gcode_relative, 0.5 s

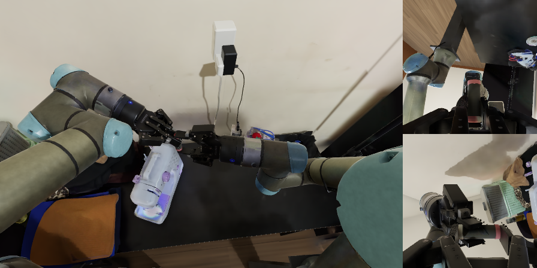R 365 67 405, 24 97 -6, -25 0 -97, 57. L 372 75 415, -34 -84 -43, 93 -25 -25, 19. Camera 99 23 852, 55 -3 -84, -6 -100 0

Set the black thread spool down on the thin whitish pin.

T1 G91 G1 X0.0 Y0.0 Z0.0 A0.0 B0.0 C0.0 S84.5
T2 G91 G1 X0.0 Y0.0 Z0.1 A-0.1 B0.0 C0.0 S0.1
